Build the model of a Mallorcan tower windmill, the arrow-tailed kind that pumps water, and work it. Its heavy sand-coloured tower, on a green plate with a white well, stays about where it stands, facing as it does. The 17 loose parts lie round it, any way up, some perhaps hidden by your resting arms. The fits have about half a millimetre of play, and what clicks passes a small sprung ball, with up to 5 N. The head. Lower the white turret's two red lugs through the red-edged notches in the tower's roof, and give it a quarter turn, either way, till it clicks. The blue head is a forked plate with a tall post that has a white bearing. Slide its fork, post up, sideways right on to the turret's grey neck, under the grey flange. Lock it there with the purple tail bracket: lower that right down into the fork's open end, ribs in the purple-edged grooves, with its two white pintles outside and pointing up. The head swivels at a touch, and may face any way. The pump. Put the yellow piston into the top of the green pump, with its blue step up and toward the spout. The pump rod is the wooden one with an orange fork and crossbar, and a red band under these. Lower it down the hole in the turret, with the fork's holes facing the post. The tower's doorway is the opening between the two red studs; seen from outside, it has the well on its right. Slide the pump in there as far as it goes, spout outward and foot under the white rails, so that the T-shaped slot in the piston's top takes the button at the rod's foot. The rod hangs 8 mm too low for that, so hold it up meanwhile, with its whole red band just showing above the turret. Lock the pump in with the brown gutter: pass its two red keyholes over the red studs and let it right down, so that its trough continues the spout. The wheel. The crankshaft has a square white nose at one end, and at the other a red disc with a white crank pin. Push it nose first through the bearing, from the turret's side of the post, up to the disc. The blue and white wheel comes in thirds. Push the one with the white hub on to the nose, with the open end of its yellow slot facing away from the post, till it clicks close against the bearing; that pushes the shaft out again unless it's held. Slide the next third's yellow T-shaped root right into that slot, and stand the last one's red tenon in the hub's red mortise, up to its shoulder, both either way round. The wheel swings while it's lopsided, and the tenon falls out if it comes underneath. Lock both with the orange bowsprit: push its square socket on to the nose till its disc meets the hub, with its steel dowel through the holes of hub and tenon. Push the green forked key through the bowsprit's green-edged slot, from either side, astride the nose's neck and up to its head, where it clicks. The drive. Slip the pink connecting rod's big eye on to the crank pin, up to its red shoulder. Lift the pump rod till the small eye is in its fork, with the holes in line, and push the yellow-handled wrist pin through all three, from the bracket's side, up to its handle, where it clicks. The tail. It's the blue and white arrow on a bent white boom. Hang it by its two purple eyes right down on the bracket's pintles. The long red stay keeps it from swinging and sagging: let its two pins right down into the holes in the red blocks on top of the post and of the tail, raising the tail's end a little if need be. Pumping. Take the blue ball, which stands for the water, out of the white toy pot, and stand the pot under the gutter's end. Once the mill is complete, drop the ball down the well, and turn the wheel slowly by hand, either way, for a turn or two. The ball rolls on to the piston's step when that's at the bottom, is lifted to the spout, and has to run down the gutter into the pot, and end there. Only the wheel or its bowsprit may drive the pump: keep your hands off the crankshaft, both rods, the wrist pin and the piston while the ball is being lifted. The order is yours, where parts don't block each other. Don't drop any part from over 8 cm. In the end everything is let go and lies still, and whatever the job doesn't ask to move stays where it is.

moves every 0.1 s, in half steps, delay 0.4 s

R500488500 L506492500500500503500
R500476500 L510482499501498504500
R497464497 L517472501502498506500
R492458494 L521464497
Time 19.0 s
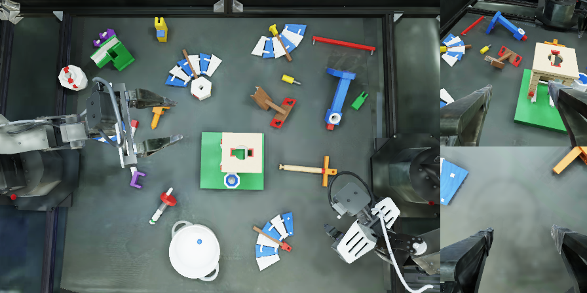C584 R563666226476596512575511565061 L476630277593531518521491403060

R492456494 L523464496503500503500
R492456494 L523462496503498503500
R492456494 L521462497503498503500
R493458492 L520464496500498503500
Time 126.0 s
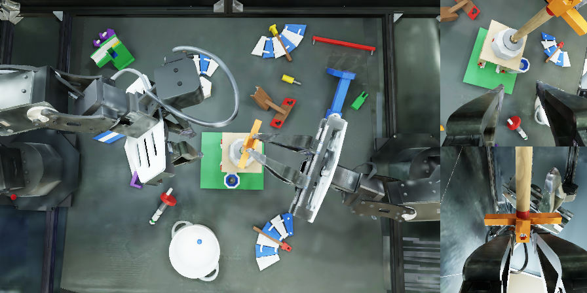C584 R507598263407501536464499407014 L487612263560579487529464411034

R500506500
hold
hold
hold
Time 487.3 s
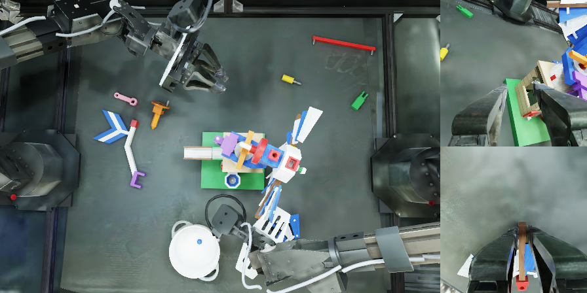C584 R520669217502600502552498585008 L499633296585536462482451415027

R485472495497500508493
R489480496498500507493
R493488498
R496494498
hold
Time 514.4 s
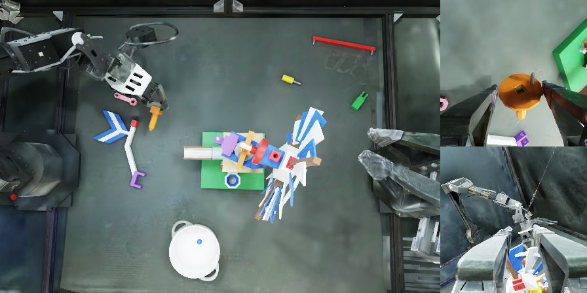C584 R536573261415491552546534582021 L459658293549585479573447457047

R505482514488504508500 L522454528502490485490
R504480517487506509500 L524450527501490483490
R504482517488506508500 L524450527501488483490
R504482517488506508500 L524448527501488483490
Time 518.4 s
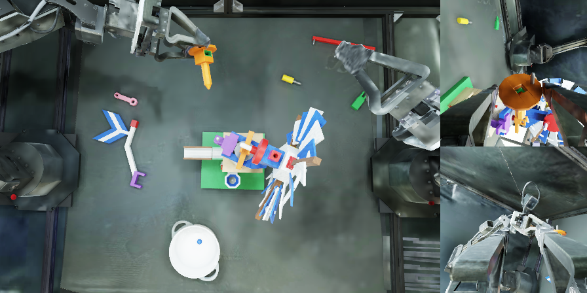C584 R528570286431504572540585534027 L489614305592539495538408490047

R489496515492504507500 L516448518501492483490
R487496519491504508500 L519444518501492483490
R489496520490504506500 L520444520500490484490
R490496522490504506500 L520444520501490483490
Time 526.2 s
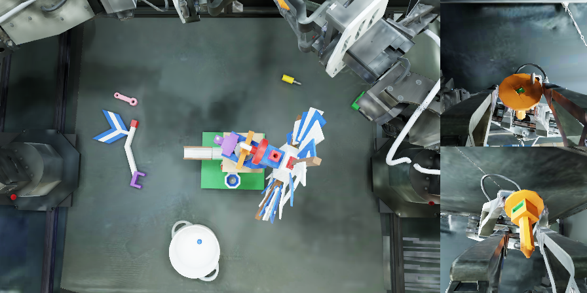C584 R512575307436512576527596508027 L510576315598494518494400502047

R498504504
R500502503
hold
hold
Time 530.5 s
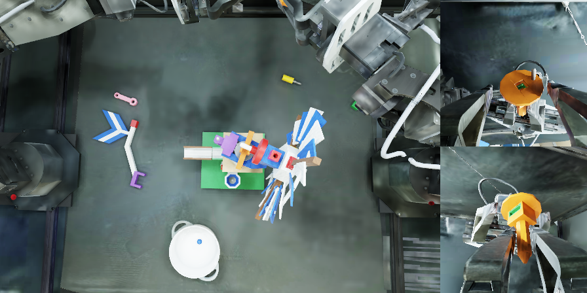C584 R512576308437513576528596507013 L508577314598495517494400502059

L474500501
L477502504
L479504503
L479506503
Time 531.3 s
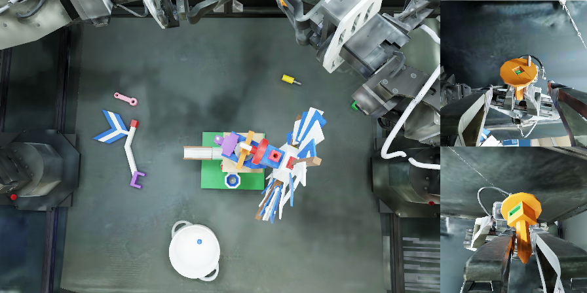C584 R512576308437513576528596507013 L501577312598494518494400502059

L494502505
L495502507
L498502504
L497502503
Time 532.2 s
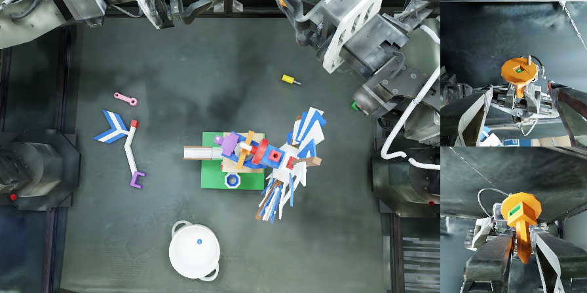C584 R512576308437513576528596507013 L500577313598494518494400501059

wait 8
L500512482500506503500
L497524463500512503500
L491536444501518504500
L488540428504522505500
L493530443504516505500
L492530438503518503500
L491536431503520503500
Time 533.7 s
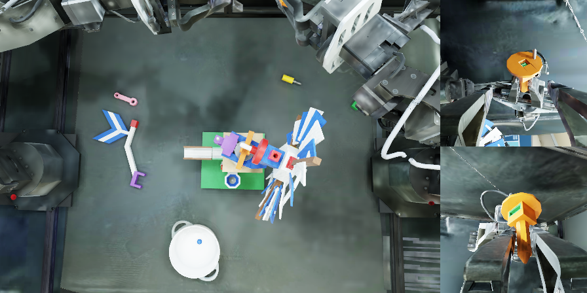C584 R512575308437513576528596507013 L499580309599496513496400503059

L488544423503524503500
L493530443503518503500
L498532443501518504500
L503538434501522504500
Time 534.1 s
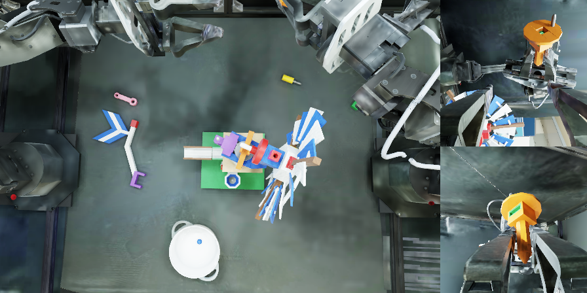C584 R512575308437513576528596507013 L496586299600498503498400501059

L508544421501528504500
L507534444500520503500
L518540447500520503500
L527546442498524504500
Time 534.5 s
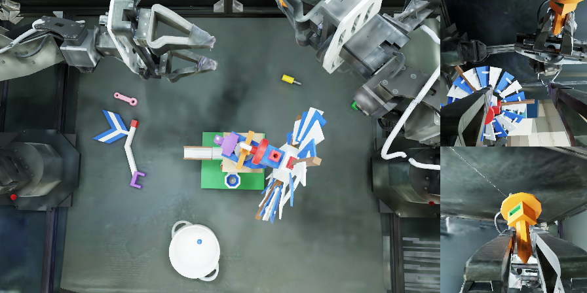C584 R512575308437513576528596507013 L495592289600500492500400501059

L531548438498526504500
L531542441500522503500
L529534451501518502500
L526524459500516500500
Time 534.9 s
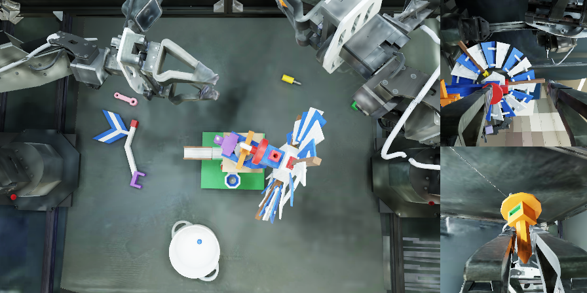C584 R512575308437513576528596507013 L497597279598501479502400500059

L522514470500512500500
L519512476500510500500
L516510478502510499500
L514510480502508499500
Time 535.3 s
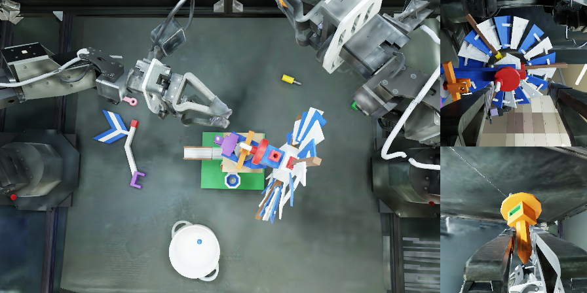C584 R512575308437513576528596507013 L501604270595504468504400501059

L513508481502508499500
L514508480502508499500
L514508483502508499500
L514508483500506500500
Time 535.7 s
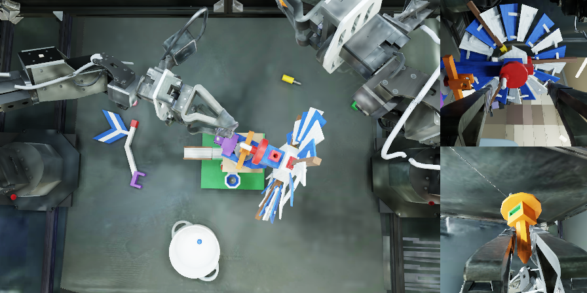C584 R512575308437513576528596507013 L502606267593504463505400501059

L512506487
L511502491
L508500493
L507498496
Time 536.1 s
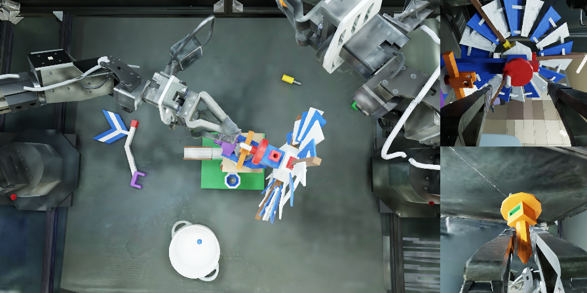C584 R512575308437513576528596507013 L504608265592504460505400501059

L507498496
L506500498
hold
hold
hold
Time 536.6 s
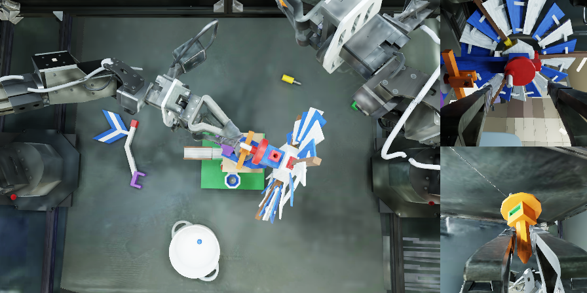C584 R512575308437513576528596507013 L504608264591504459505400501059

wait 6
R501498492502498499490
R505492469503494497490
R516484436507490496490
R528478404510486494490
R542476384515482493490
R555480375516478491490
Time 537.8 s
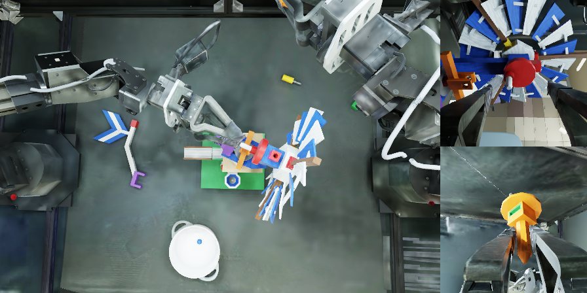C584 R512575307436513576529595508013 L505608264591504459505400501059

R571484377516476491490
R583494388518476490490
R590504406516476488490
R591512421515474487490
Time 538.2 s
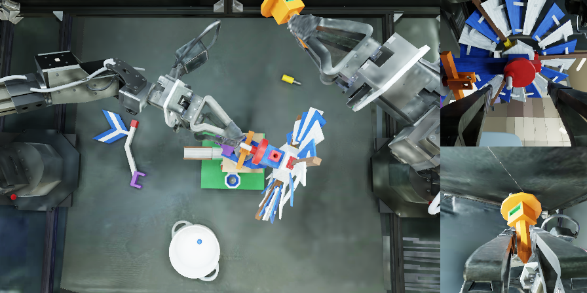C584 R517571291430510571531594517013 L505608264591504459505400501059

R584524441514476488490
R574530457512478487490
R560534469512480487490
R545536479511482488490
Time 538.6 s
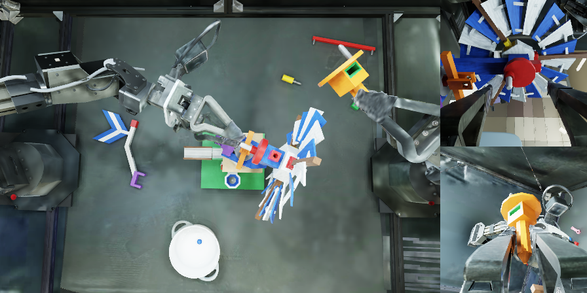C584 R535567269419507558531589533013 L505608264591504459505400501059

R531532487509486489490
R516526491506492492490
R503518492506496495490
R495512491506500495490
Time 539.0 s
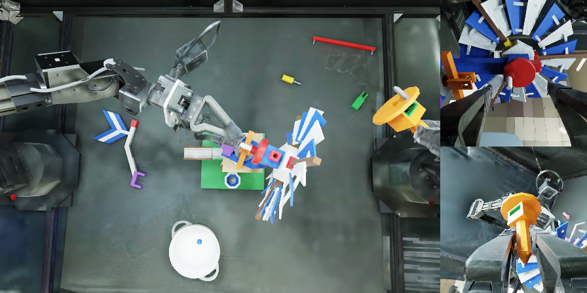C584 R548571264412508547530585542013 L505608264591504459505400501059

R492510491506500495490
R491508489507500496490
R491506489506500498490
R491508489506500498490
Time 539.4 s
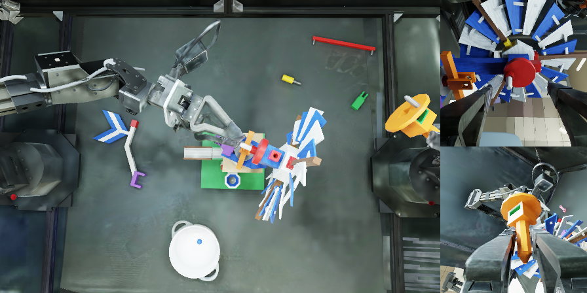C584 R551573264411509544531585544013 L505608264591504459505400501059

R493506492
R496504495
R497502497
hold
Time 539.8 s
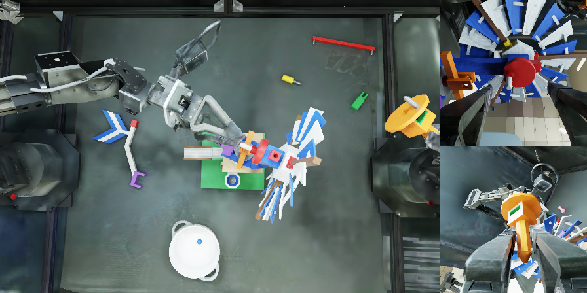C584 R551574263411509544531584545013 L505608264591504459505400501059

hold
hold
R492512491502496499490
R477544470509490498490
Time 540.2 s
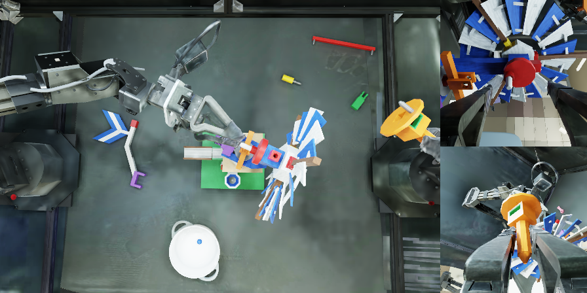C584 R550574262411509545532583546013 L505608264591504459505400501059

R461590446516482497490
R458632433520474493490
R467656431521468487490
R481652445517470483490
R495612467511480485490
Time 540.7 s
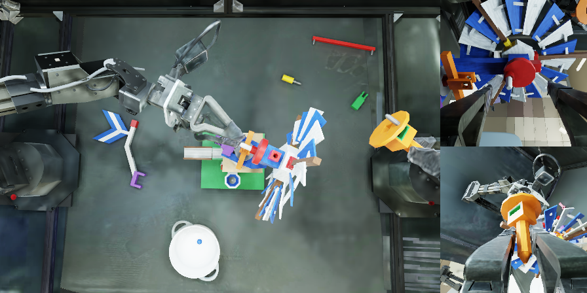C584 R546581257409508539529581551013 L505608264591504459505400501059

R499556490505492493490
R501516502
R501502504
R500498506
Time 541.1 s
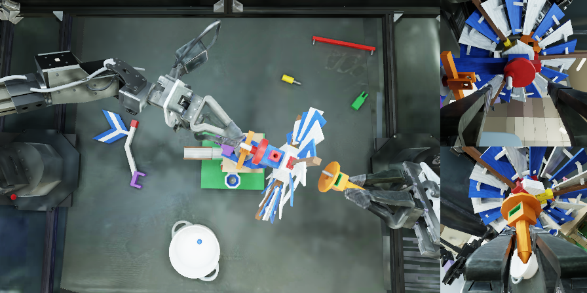C584 R542607246404513523525572564013 L505608264591504459505400501059

R500496506
R501498507
R500498506
R501498504
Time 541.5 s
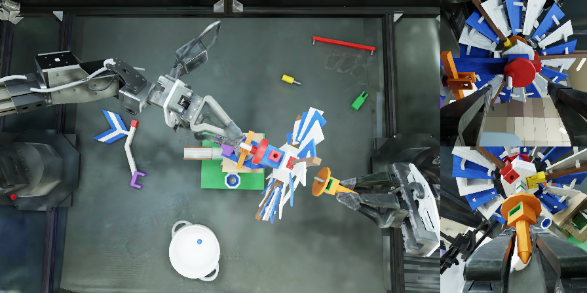C584 R542609245403514522525571565013 L505608264591504459505400501059

hold
hold
hold
hold
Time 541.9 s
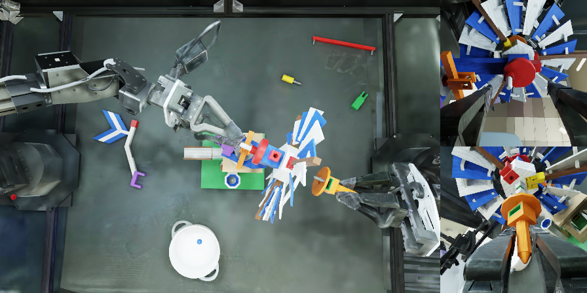C584 R542609246404514522525572565013 L505608264591504459505400501059

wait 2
R497498500
R494498502
R493498504
R491498508
R491496505
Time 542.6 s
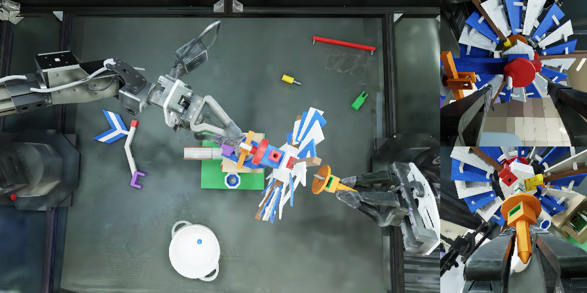C584 R542609246404514523526572565013 L505608264591504459505400501059

R490498504
R490496504
R490496504
R488494505
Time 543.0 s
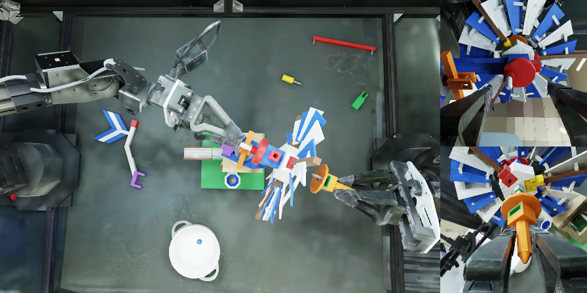C584 R541609247404514522525572565013 L505608264591504459505400501059

R488492505
R490494504
R493492501
R494492500
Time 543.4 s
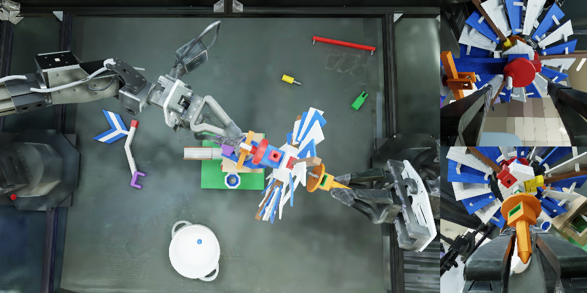C584 R540610247403514522525572565013 L505608264591504459505400501059

R496492501
R496490498
R496492501
R497492500
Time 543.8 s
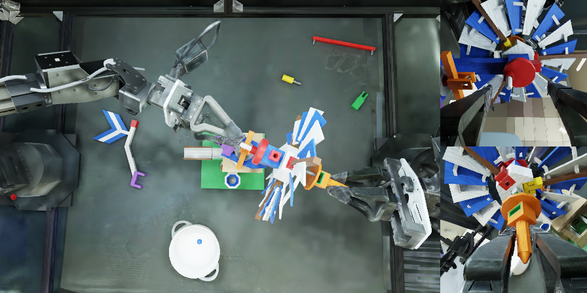C584 R539610248404515522526571565013 L505608264591504459505400501059

R498494501
hold
hold
hold
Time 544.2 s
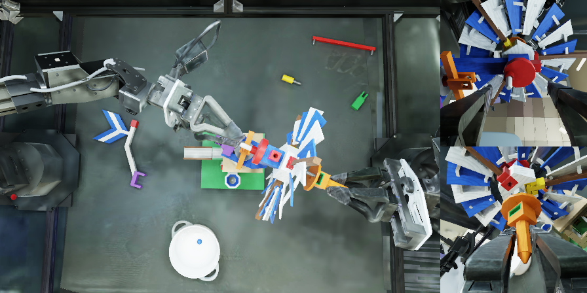C584 R538609247403514522525572565013 L505608264591504459505400501059

hold
hold
hold
hold
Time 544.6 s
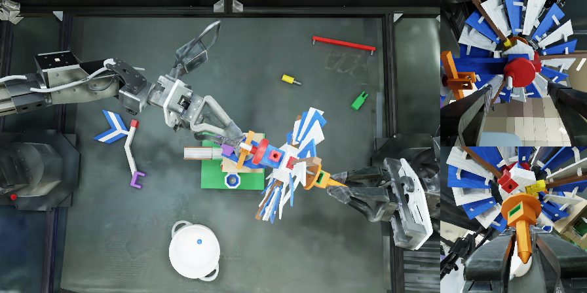C584 R538609248404514523526572565013 L505608264591504459505400501059

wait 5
L513500491
L527500485503500500500
L530498482
L527498485
L523500493
L520500496
L519500494
L516498494
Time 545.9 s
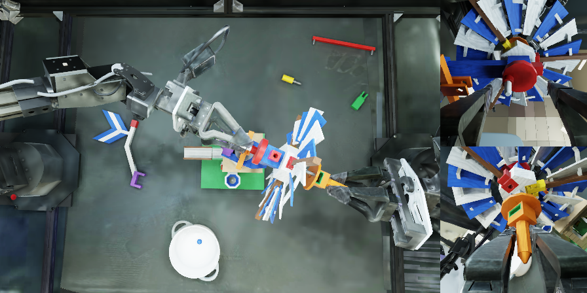C584 R538609248404514522526572565013 L509608261591505459505400499059

L516498494
L514498495
L510498496
L506500500
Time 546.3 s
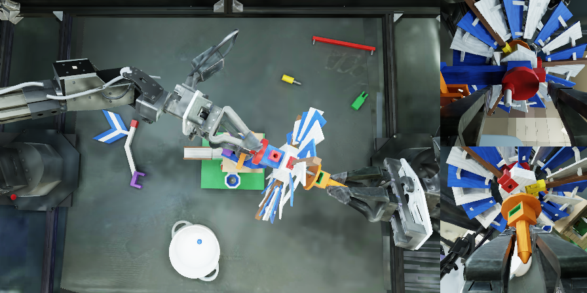C584 R538609248404514522526572565013 L512608260591505459505400499059

L503498500
L503498500
L501496502500498500460
L501498502500498500460
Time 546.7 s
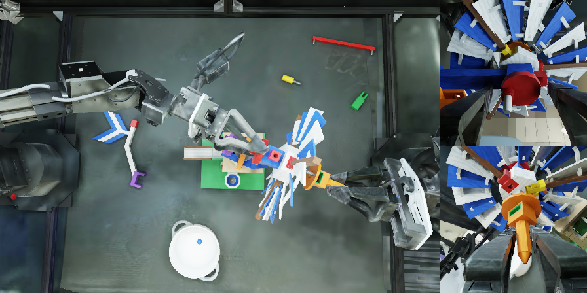C584 R538609248404514522526572565013 L513608259591505459505400499059

L501498502500500500460
L500498500500500500460
L500498500500500500460
L500498500500500500460
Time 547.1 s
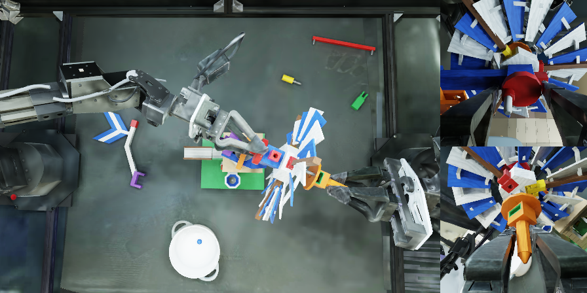C584 R538609248404514522526572565013 L514608259591505460505400500042

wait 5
L500500497
L502502493
L502500493
L500500494
L500500494
L500500494
L500500494
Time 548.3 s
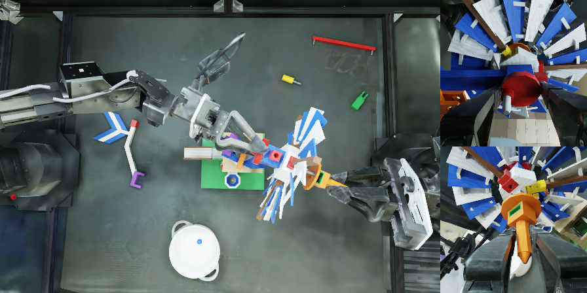C584 R538609248404514522526572565013 L514608259592505460505400500042

L499500493
L499502493
L500500494
L500500494
L500500494
L500500494
L500500494
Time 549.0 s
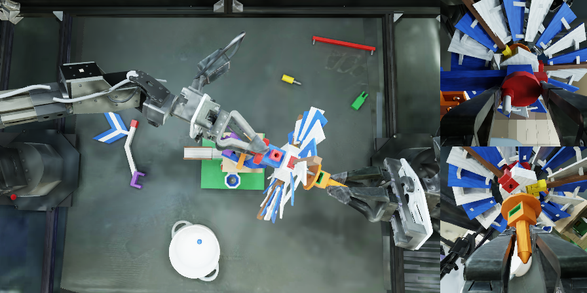C584 R538609248404514522526572565013 L514608259592505460505400499042

L499500496
L499502496
R498500501 L499500496
R497498505499498498490 L499500496
R498496504 L499500496
R498496504 L499500496
L499500496
R500496497 L499500496
R500496500 L499500496
R500496497 L499500496
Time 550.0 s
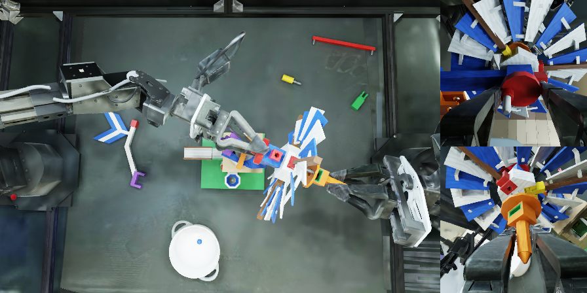C584 R538609249404515522526572565013 L514608259592505460505400499041

L499502496
L499500496
L499500496
L499500496
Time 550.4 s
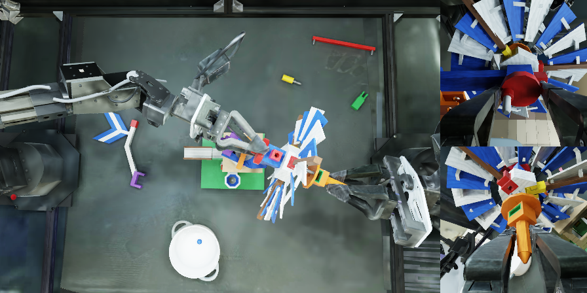C584 R538609248403515522525572565013 L514608259592505460505400499041

L499500496
L499502496
L499500496
L499500496
L499502496
L499500496
L499500496
L499502496
hold
L499500496
L499500496
R497500503 L499500496
R494502502 L499500496
R495500504 L499500496
R495498504
L499502496
hold
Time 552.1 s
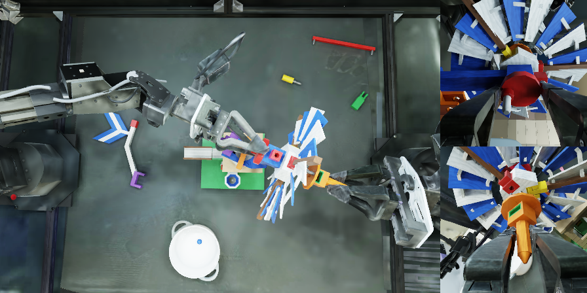C584 R538608248403515521525572565013 L514608259592505460505400499041

hold
hold
R498502504 L499502496
R497502503497502500490
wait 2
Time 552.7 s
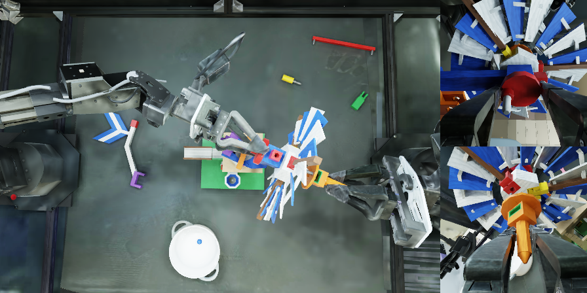C584 R537608248403515521525572565013 L514608259592505460505400500041

hold
hold
hold
R497500503
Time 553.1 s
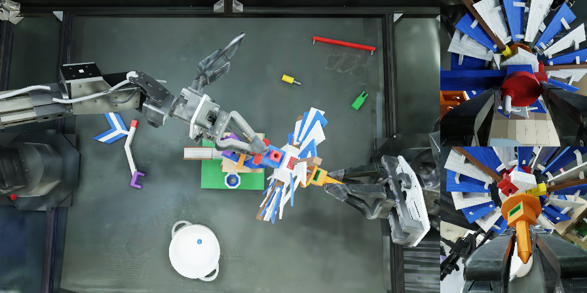C584 R537609249404515522526573564013 L514608259592505460505400499041

R494500502
R493500501
R493498501
R494498500
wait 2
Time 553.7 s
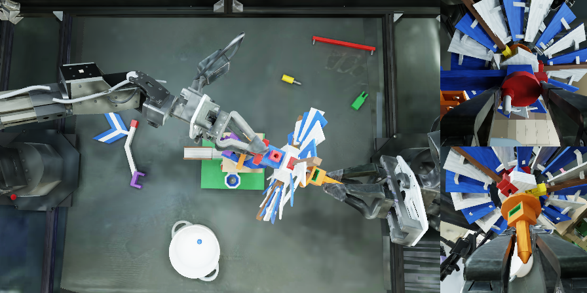C584 R536609249404515522526573563013 L514608259592505460505400500041

hold
hold
hold
hold
